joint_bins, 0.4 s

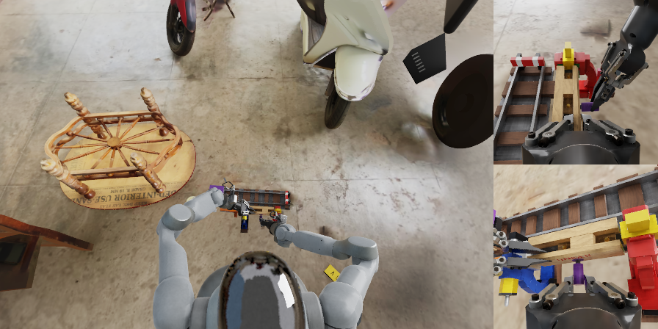R joints -18 54 -65 82 113 3 25, 455 -54 82, 47 35 -81, -6 -90 -43, 16. L joints -2 -72 94 -42 -59 -19 40, 490 -14 113, -4 -71 -70, -100 5 0, 11. Camera 46 17 1541, 47 1 -88, 0 -100 -1

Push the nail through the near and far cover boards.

129 129 128 125 129 126 127 0 129 128 128 130 128 126 130 0
